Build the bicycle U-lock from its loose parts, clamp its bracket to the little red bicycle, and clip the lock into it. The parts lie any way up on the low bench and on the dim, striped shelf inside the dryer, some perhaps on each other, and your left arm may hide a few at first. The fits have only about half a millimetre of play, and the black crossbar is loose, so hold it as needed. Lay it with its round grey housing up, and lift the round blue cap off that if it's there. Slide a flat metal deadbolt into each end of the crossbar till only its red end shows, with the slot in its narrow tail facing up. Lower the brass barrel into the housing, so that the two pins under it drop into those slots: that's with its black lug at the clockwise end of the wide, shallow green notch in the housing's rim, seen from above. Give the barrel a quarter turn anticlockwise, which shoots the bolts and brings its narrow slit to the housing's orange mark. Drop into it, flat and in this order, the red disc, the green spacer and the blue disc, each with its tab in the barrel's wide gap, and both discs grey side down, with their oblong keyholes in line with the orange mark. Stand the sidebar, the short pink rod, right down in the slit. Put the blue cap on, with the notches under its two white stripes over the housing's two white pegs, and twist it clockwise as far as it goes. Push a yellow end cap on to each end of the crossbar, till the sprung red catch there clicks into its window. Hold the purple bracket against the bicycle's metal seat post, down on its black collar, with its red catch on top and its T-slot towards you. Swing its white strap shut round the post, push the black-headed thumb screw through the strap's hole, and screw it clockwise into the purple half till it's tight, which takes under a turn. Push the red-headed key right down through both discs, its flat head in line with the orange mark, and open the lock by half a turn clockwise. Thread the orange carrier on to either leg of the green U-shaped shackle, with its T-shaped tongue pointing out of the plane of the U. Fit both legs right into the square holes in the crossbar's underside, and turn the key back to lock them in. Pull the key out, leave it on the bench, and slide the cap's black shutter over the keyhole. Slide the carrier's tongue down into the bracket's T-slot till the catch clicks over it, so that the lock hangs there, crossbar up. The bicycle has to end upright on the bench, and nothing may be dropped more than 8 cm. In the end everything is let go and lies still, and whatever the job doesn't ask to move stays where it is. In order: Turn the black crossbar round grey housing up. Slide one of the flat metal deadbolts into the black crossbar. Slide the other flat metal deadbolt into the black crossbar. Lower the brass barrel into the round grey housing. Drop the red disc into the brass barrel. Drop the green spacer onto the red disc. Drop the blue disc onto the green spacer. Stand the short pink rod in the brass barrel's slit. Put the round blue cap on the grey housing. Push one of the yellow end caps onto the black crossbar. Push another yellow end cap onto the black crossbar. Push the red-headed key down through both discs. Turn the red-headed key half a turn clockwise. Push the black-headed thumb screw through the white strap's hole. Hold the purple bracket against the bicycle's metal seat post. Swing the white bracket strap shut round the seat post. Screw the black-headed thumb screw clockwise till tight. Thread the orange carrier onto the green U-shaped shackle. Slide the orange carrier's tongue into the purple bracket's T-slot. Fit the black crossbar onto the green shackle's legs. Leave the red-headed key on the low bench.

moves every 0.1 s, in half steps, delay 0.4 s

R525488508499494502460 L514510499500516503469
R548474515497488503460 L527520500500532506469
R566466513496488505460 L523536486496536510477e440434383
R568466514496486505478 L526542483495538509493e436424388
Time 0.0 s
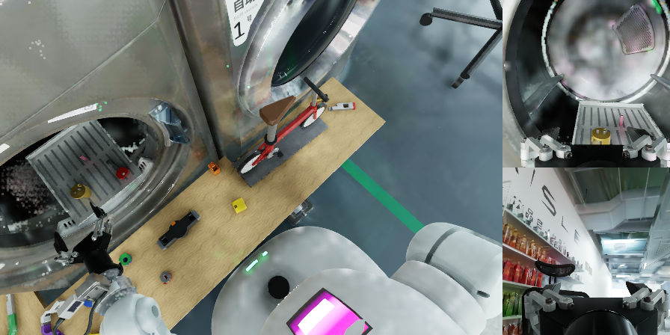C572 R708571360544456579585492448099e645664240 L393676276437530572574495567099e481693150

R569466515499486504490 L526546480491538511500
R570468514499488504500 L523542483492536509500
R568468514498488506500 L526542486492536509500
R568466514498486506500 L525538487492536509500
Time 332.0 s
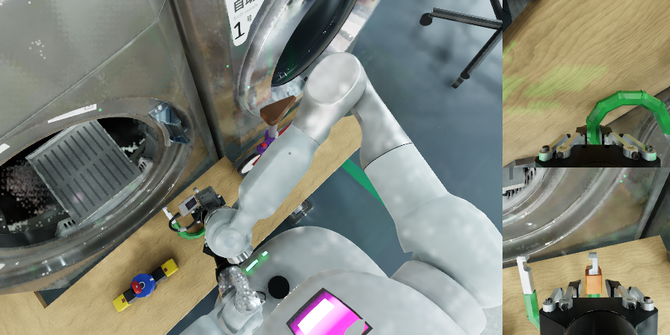C572 R462721294464585538584511554040e542623328 L466730281463548580410459484018e425664169

R499500502501500498500
R499500502500500497469
R499500502501500498469e493488499
R497498503500500500478e496488499
R500502500500500500486
R500500503500500500486
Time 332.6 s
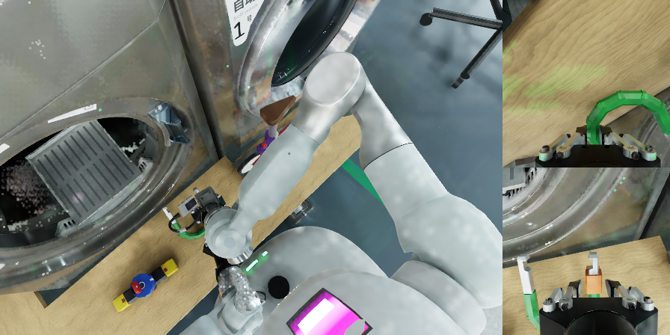C572 R462721294465586538583510554036e542622328 L466730281463548580410459484018e425664169

R500500503500500500486
hold
hold
hold
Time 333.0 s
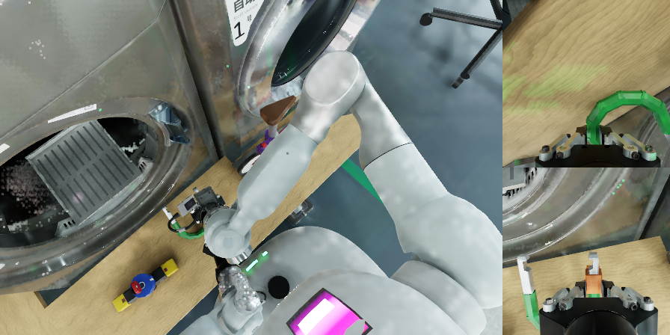C572 R462721294465586538583510554024e541621328 L466730281463548580411458484018e425664169

hold
hold
L500500500500500500516
L500500500500500500516
L500500500500500500513
L500500500500500500505
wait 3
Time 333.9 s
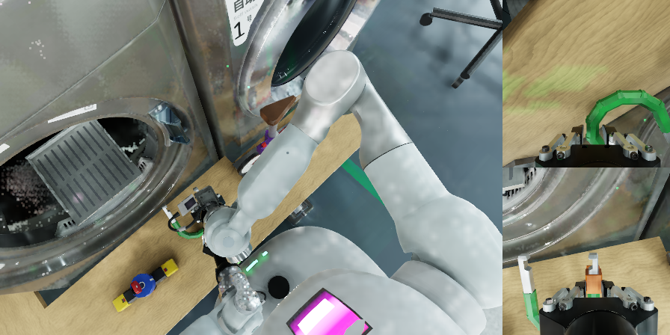C572 R462721295465586538583510554024e541621328 L466730281463548580411458484031e425664169

L510488477
L521474455
L517478441487508499500
Re490482496 L505484440477516499500
Re489480498 L483482453474518499500
L471486461470520500500
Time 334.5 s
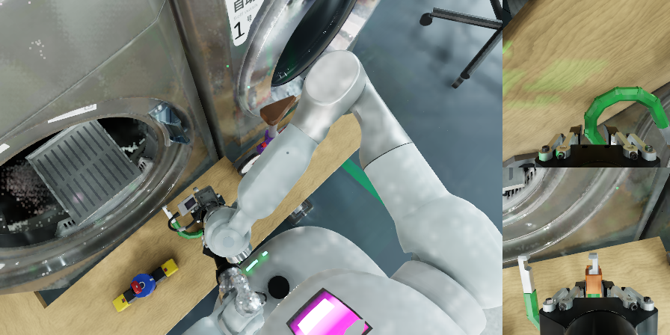C572 R462721295465586538583510554024e541620328 L467727279463547580411458483033e424663167

R501502496 L462482467472520502500
L458476471473520503500
L452472466472516502500
L447466467472512502500
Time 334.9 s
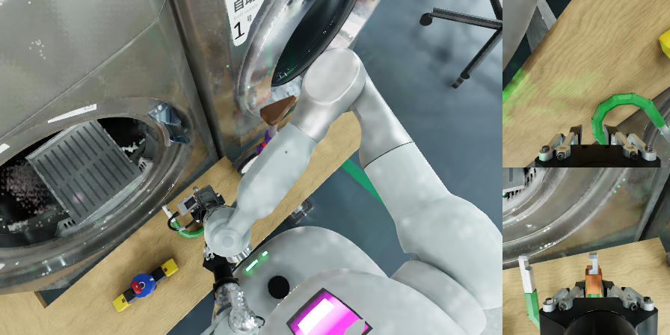C572 R462721295465585538584510554024e540618328 L470726268475561575408460502033e419654160

R495496496505486510490 L440460466473506500500
R491490492510474516490 L436456467474498499500e475392502
R501492490511470518490 L430450473482490500540e474380514
R501490490513470519490 L420434494489486504540
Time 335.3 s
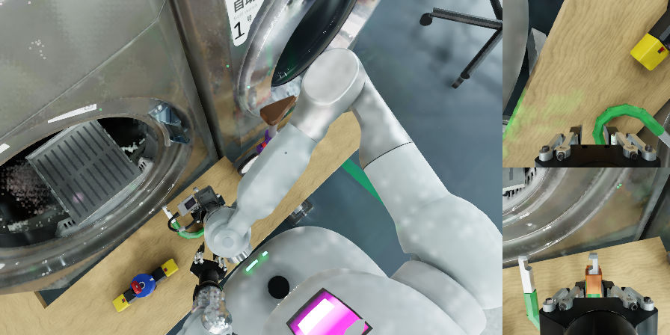C572 R462721294465586538583510554024e540618328 L466723259487578561410465525033e414638154

R504492490511472518490 L419428498490482505536
R501492490511470518490e548514515 L426436491489482504518e500392503
R502492491511470518490e555520516 L429436490490482502508
R508496494510472516490 L426434496492482503500
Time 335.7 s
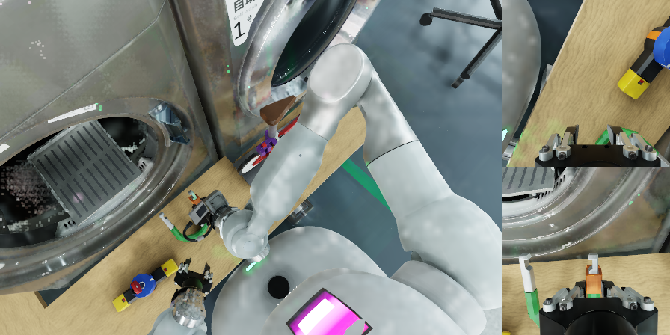C572 R459719293447577536570516570024e544617329 L459719248491590543407477529053e410620153

R505494491511472518490 L426440493489482504500e517386507
R507494492513472519490 L424442492487480502500
R508494491513472519490e557516510 L418450497486478501500
R508496494511472518490e566522510 L416462493484478497500e533382545
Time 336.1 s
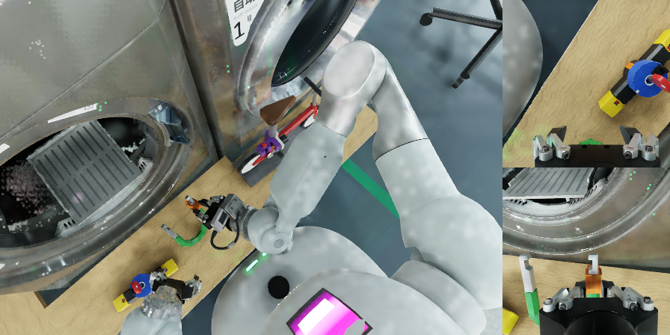C572 R457716290429565527549518585024e552618332 L449711241489595529403484519080e410600153

R508498499510474516490 L418484497481480494500e528400565
R506496505511478515490 L419496504483482495500
R506500505509486511490 L442506499486488498500
R505498504508488509490e538516502 L464518490490492499500e511468555
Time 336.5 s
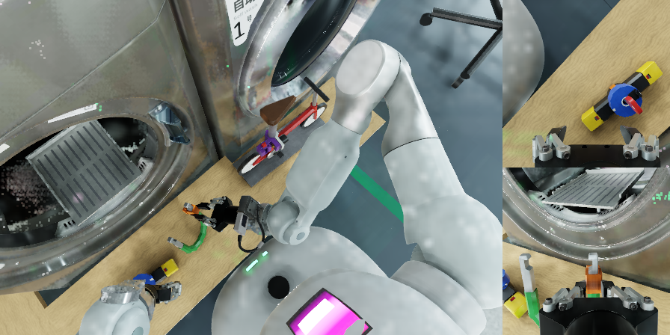C572 R456714286417553516528516595024e558618333 L440704237491598517401490506080e413583155

R503498500505488510490e544520501 L478524486493496496500e510470549
R503498508505492507490 L479518487493498499500
R502498507505494507490 L480514493
R502498504503494505490 L489516491e511478539
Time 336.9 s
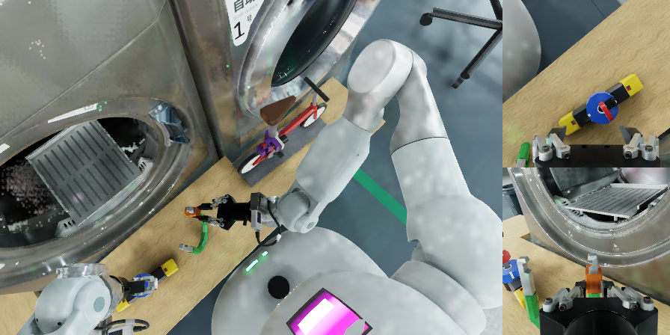C572 R457713284409542503508511599024e566619334 L427704236496600504400496493080e417569167

R503502505503494503490e528512498 L491516489497498497500e517470547
R502500507e530514500 L487506491
R503498505505490510490 L489502498
R502492494510476516490 L496502499e521470543
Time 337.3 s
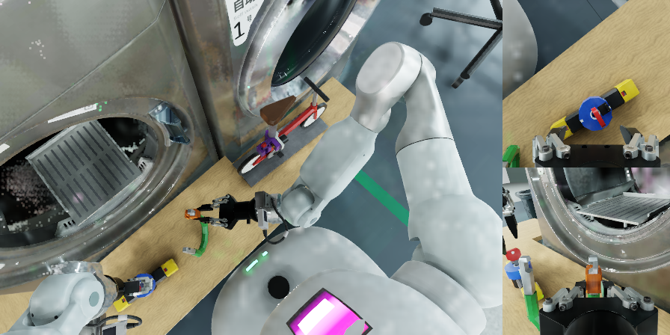C572 R457712283407537498501508600024e571621334 L423706235496600502400497492080e418566172

R507504504509484511490 Le529462555
R506506511505496504490e525514498 L491496495
R505504507e524514497 L494496498
R502502510
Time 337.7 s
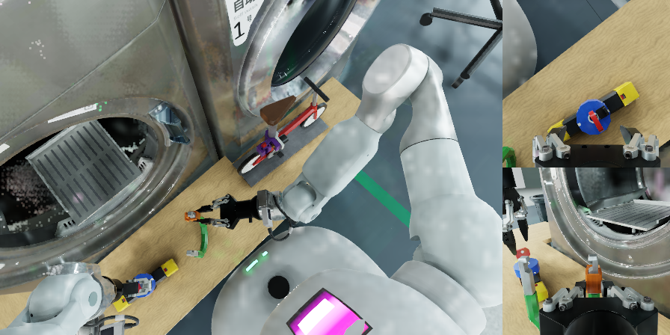C572 R457711281406532489490505599024e576623334 L423709234498600501400499491080e420562179

R500502506
R499502504
hold
hold
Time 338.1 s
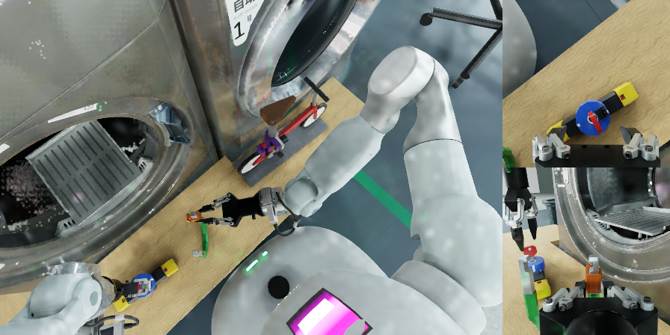C572 R458711281405529485485502599024e579625334 L422709234498600500400498491080e423558184

hold
hold
hold
R502502501 L500512500
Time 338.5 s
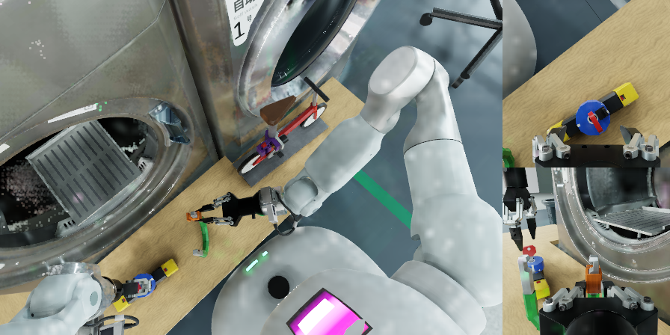C572 R458711282405529486486502599024e579625334 L422709234498600500400498491080e423558185

R502504501 L500522500
R502504501 L500530497e504502546
R503506500e517514496 L501532498e506502553
R503506500e520516496 L497536495
R500502503 L498538496
L500536494
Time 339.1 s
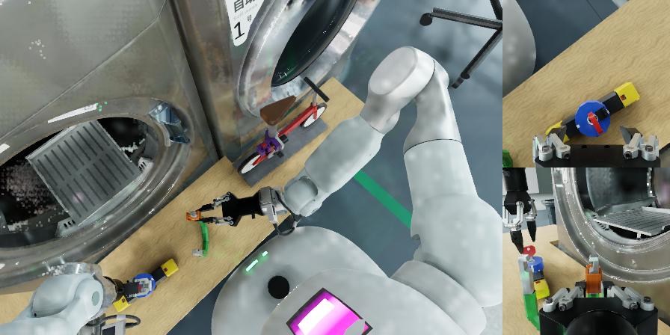C572 R458711282405528486486502599024e579625334 L422711234498600501400498491080e423559187

L503524497e497514524
L501520498e500510524
Re514510496 L500518497
Re517510496 L501518496
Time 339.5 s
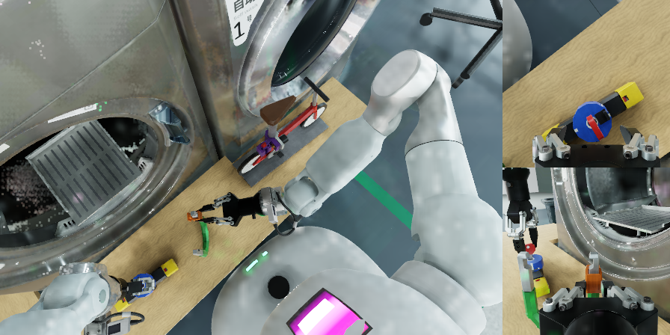C572 R458713282405529486486502599024e581627333 L422717234497600501400498491080e422561194

L500518497
L498518499
L500518500
L500512500499502502465
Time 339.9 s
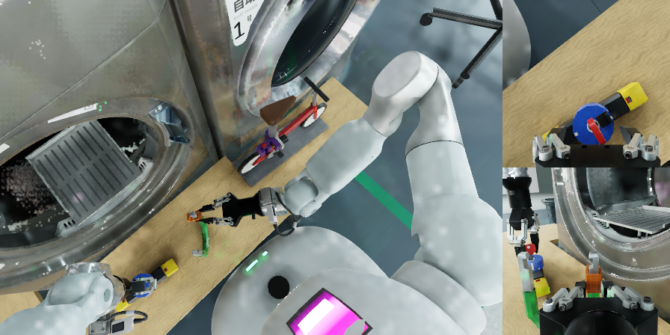C572 R458713282405529486486502599024e582628333 L422721234498600501400498491080e422564197

L500506500500502500465
L500502503500500500475
L500500503500500500485
L500500503500500500485
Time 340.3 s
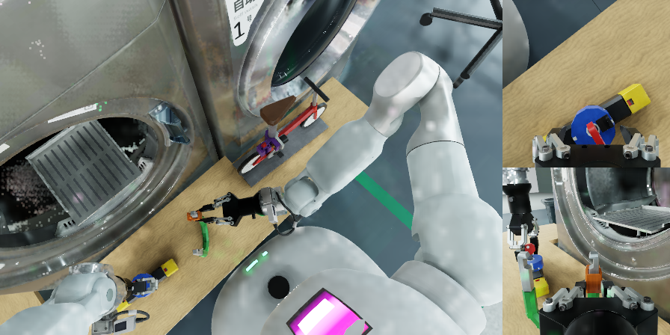C572 R458713282405529486486502599024e583628333 L422724233498600500400498491076e421566199

L500500503500500500485
hold
hold
hold
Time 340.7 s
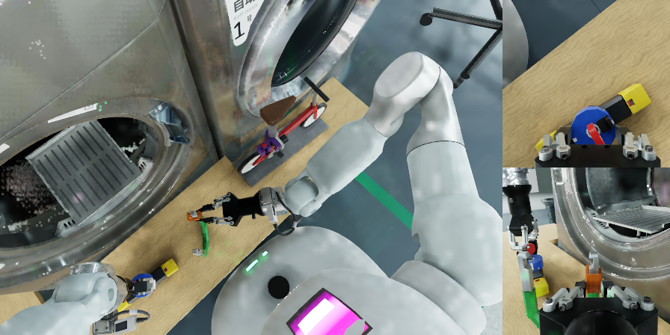C572 R458713282405529486486502599024e583629333 L422724233497600500400497491062e421565199

hold
L502472501500506500490
L503446503500514500490
L502440507503526500490
L498446511504534501490
L501452508502536501490
L502454507502536501490
L500456506502536501490
L502456507503536500490
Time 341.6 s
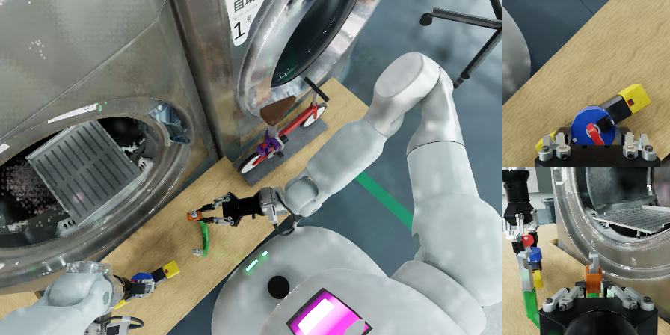C572 R458713282405529486486502599024e583629333 L423717234499600501400499506062e424560196

L502454510503538500490
L502454510503538500490
L504456511502536501490
L505458512502536501490
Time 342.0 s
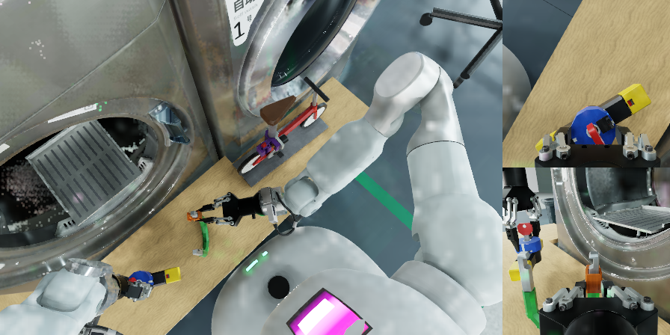C572 R458713282405529486486502599024e583629333 L425709236500600502406500533062e429554194

L508458515503538500490e522476484
L511458518504538501490e520478483
L516460522504536501490
L518460521503536500490
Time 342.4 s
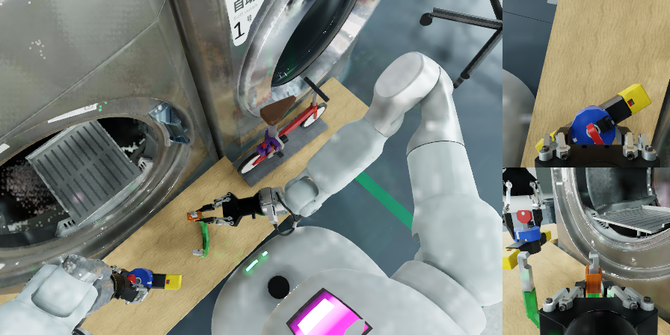C572 R458713282405529486486502599024e583629333 L427701238503600503419501558062e434548193

L517460523502538501490
L519462524502538501490
L520462528503538500490
L520462528503536500490
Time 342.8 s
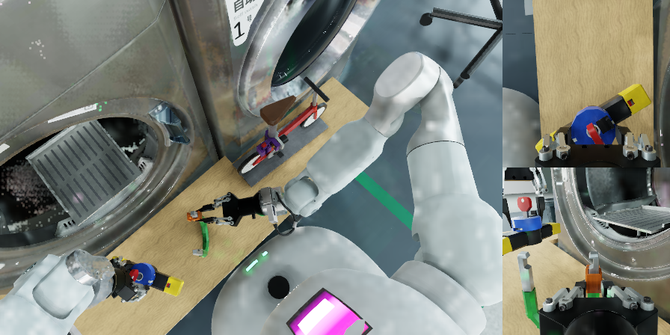C572 R458713282405529486486502599024e583629333 L430695241504600504435500576062e437544191

L519464530503536503490
L522464530503538503490e505494491
L526468531503538500490e498500493
L529474536504536498490
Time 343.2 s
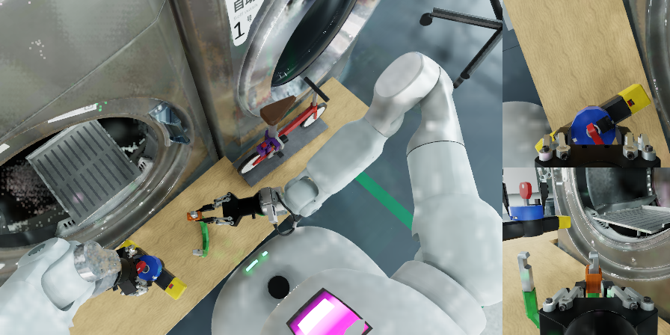C572 R458713282405529486486502599024e583629333 L436687246508600503463500593062e442541192

L529482536503536500490
L533488535501538498490
L538496539501538498490e487516523
L538504541502536501490e479522527
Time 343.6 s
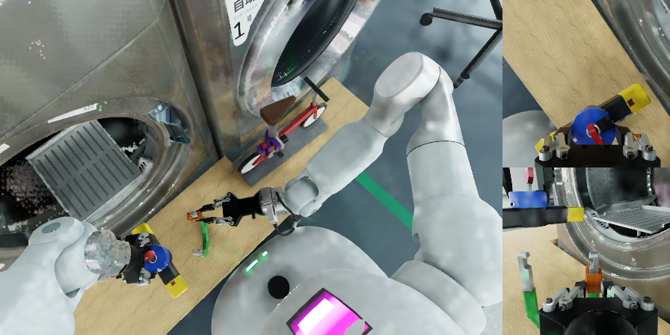C572 R458713282405529486486502599024e583629333 L442681252509600503491498600062e443540192

L527506527501520498490
L524508518500516497490
L521508521500518500490
L523506525500518500490e483520520
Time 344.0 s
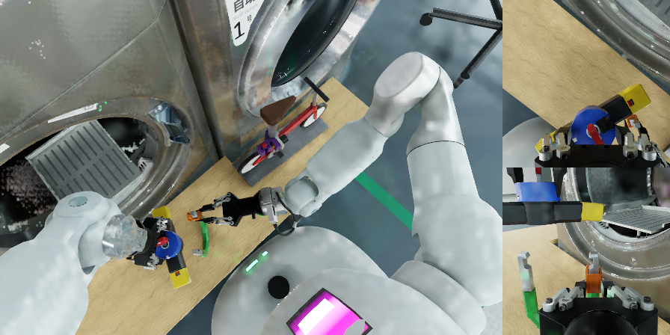C572 R458713282405529486486502599024e583629333 L449679261510600502519497598062e443541196

L517506520500516500490e475524513
L511504512501506498490
L505510504501502498490
L500512503
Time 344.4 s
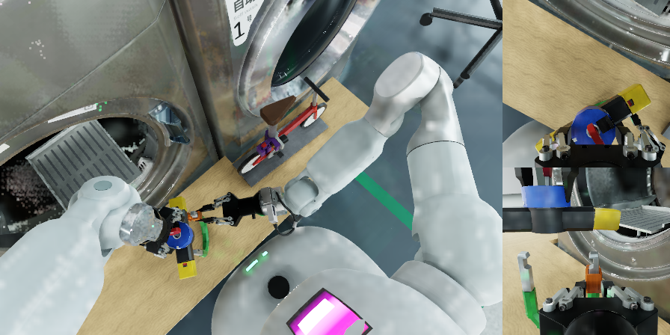C572 R458713282405529486486502599024e583629333 L455680265511599500533496594062e441544200

L503514503500502500490e477520501
L503514503e475524502
L505514504501502498490
L500514503
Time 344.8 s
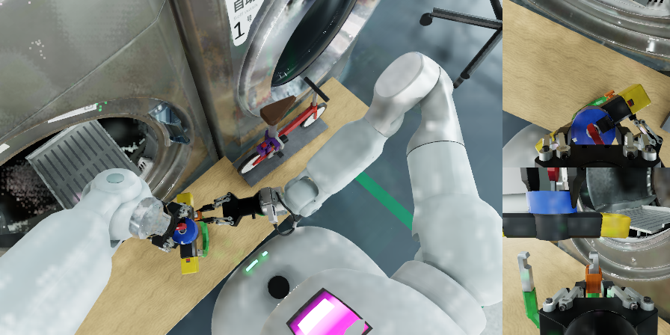C572 R458713282405529486486502599024e583629333 L457682268511599500538495592062e438547202

L502508504
hold
Le490508496
L496498502e491508495
